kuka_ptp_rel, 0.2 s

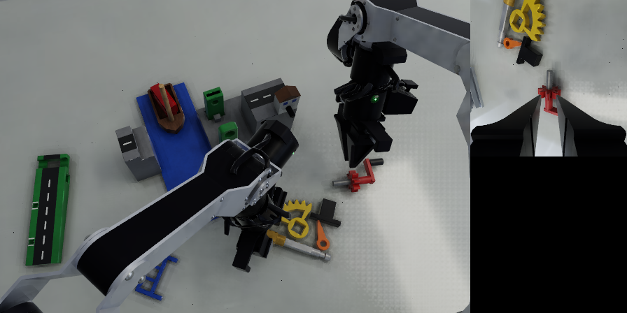R joints 4 131 101 -88 -8 97, 320 -250 66, -48 11 -87, 87 -7 -49, 19. L joints -51 129 92 -46 19 -109, 234 -89 23, -18 -29 -94, -84 54 0, 38. Camera 109 2 636, 41 -9 -91, -22 -98 0

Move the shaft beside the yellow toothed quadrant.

R: GRIP(20.1)
L: PTP_REL {A1 -0.19, A2 0.30, A3 -0.33, A4 0.75, A5 -0.07, A6 -0.23}
L: GRIP(32.9)
